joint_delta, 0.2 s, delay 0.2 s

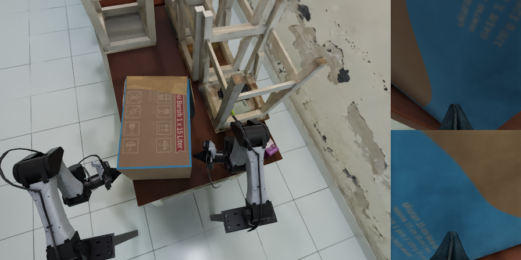R joints -1 151 37 68 -68 -31, 303 -159 94, 27 93 -26, 92 -33 -21, 0. L joints 8 153 35 66 69 31, 298 192 83, 35 -90 -28, -86 -42 30, 0. Camera 46 -36 1065, 37 -14 -92, -18 -98 7

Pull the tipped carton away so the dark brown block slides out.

R511536511474494469500 L497521526470500531500
